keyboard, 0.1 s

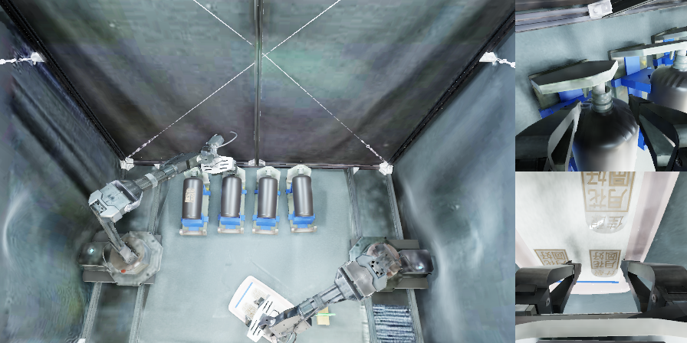R -10 1245 52, -34 91 25, -57 1 -82, 47. L -95 1130 560, 53 83 16, 84 -51 -17, 47. Camera 1260, 1 89 45, 100 -1 0

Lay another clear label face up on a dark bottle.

-
